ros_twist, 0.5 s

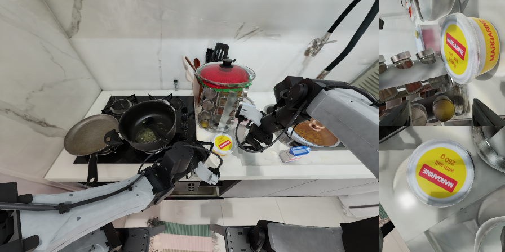R 309 -222 162, 20 33 -92, 87 -50 1, 98. L 275 -82 119, 60 -70 -38, -24 29 -93, 50. Camera 59 -3 554, 60 -2 -80, -1 -100 1

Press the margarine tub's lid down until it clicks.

finished: true
